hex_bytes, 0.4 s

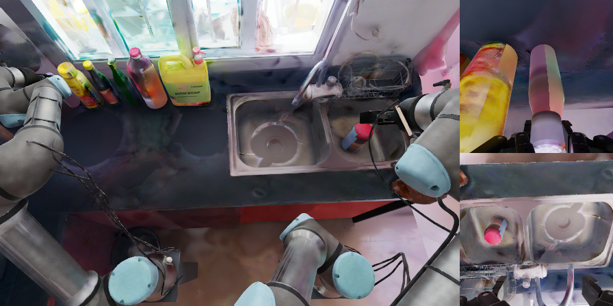R 376 575 342, -3 89 46, -100 -3 -1, 87. L -741 812 689, 3 77 64, -100 0 4, 38. Camera 987, -2 92 40, 100 2 0

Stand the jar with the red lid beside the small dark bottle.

80080080080080080000B80F7FD79580F7FB7F44EF
